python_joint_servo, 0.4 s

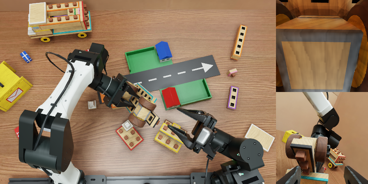R joints 18 24 11 24 -45 -19, 173 -70 283, 45 88 14, 76 -46 46, 53. L joints -13 105 79 -74 57 -51, 260 41 175, -29 -79 -54, 75 -54 39, 31. Camera 31 40 899, 34 -1 -94, -2 -100 0
right.servo_j([0.311, 0.427, 0.192, 0.420, -0.789, -0.333])
right.gripper.move(0.053)
left.servo_j([-0.233, 1.828, 1.370, -1.294, 0.987, -0.887])
left.gripper.move(0.031)

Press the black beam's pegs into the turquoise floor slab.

right.servo_j([0.370, 0.466, 0.180, 0.450, -0.744, -0.373])
right.gripper.move(0.052)
left.servo_j([-0.308, 1.779, 1.353, -1.233, 1.215, -0.975])
left.gripper.move(0.000)
